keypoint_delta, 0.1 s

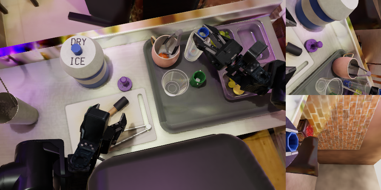R 176 646 336, -70 0 72, 72 1 70, 31. L -94 663 97, 22 65 73, 94 7 -34, 69. Camera 821, 0 98 22, 100 0 0

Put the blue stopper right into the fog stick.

R500500500511500511488500488 L492516510500491513487494505
